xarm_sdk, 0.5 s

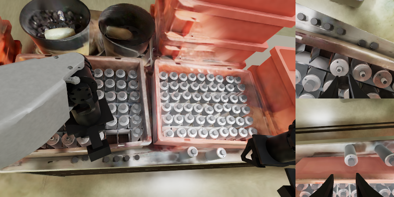R 397 -233 177, -7 1 -100, 16 99 0, 31. L 518 177 126, -21 -6 -97, -27 96 0, 14. Camera 392 141 602, 40 -24 -88, -14 -97 20
right.set_servo_cartesian([396.9, -233.1, 177.1, -179.8, -3.8, 170.7])
right.set_gripper_position(291)
left.set_servo_cartesian([518.0, 176.6, 125.5, -179.8, -12.8, -164.2])
left.set_gripper_position(131)

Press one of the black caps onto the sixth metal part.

right.set_servo_cartesian([397.1, -233.1, 177.2, -179.8, -3.8, 170.7])
right.set_gripper_position(303)
left.set_servo_cartesian([520.0, 173.6, 125.9, -179.6, -12.5, -164.7])
left.set_gripper_position(77)
